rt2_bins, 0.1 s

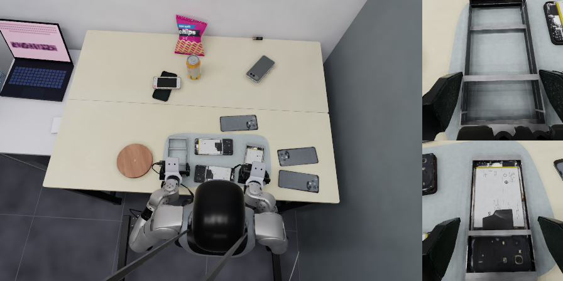R 222 -137 39, 75 -8 -65, -10 -99 0, 82. L 223 173 26, 75 5 -66, 7 -100 0, 81. Camera -22 26 1009, 34 1 -94, 7 -100 1

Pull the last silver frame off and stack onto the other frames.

0 128 128 128 128 128 128 0 128 128 128 128 128 128 0
